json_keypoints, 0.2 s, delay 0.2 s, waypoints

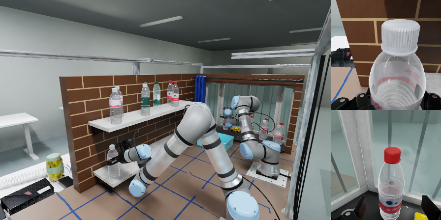R 560 -1018 214, 30 -85 -42, -94 -33 0, 88. L 741 477 232, 90 6 -43, 6 -100 0, 65. Camera -125 1032 774, 61 -76 -22, -78 -62 0
{"right": {"points": [523.8, -915.6, 265.3, 611.1, -999.9, 214.6, 509.7, -1035.9, 214.1]}, "left": {"points": [633.0, 470.5, 283.6, 743.7, 434.8, 232.0, 738.5, 519.9, 232.2]}}

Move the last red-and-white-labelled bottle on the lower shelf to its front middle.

{"right": {"points": [523.8, -915.5, 265.6, 611.0, -999.6, 214.5, 509.6, -1035.8, 214.3]}, "left": {"points": [545.6, 465.1, 347.3, 655.5, 449.2, 296.4, 652.7, 494.7, 296.5]}}
